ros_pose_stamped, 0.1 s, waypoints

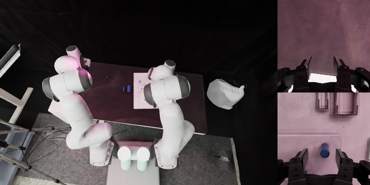R 516 -239 66, 0 0 -100, -4 100 0, 46. L 568 462 121, 0 0 -100, -100 -5 0, 36. Camera -163 -20 1209, 47 0 -88, 3 -100 2
right_pose: {position: {x: 0.5165, y: -0.2392, z: 0.0660}, orientation: {x: 0.018, y: -1.000, z: 0.000, w: 0.001}}
right_gripper: {position: 0.0456}
left_pose: {position: {x: 0.5681, y: 0.4620, z: 0.1211}, orientation: {x: -0.726, y: 0.688, z: 0.000, w: 0.001}}
left_gripper: {position: 0.0360}

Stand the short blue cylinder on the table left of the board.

right_pose: {position: {x: 0.5145, y: -0.2371, z: 0.0611}, orientation: {x: 0.020, y: -1.000, z: -0.002, w: 0.000}}
left_pose: {position: {x: 0.5679, y: 0.4619, z: 0.1217}, orientation: {x: -0.725, y: 0.689, z: 0.001, w: 0.004}}
left_gripper: {position: 0.0362}
